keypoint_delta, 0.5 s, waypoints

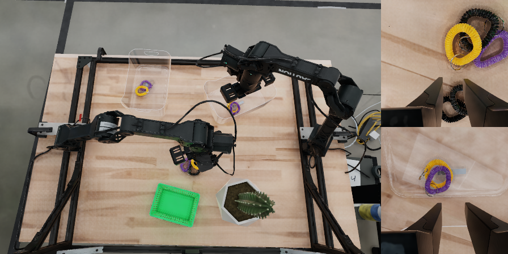R 209 851 384, 3 100 -2, 90 -1 43, 21. L 41 905 179, 6 100 0, -94 5 -35, 18. Camera 981, 1 96 29, 100 -1 0

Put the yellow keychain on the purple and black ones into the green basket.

R499500500496501499504501503 L505505491503501498511499500
